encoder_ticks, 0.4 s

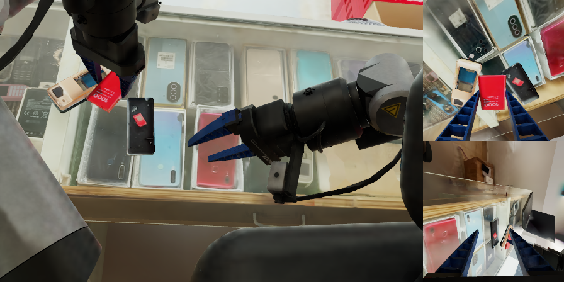R joints -70 -55 73 -113 83 -29 -30, 321 100 73, 0 82 -57, 0 57 82, 59. L joints -101 60 -100 -73 -67 -73 -86, 452 250 55, -1 0 -100, -56 -83 0, 46. Camera -14 188 690, 49 -14 -86, -7 -99 12
1255,1420,2873,764,2990,1718,1706,59,895,2730,915,1217,1284,1213,1064,46

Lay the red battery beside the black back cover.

1255,1420,2873,764,2990,1718,1706,59,853,2705,895,1111,1277,1255,760,35
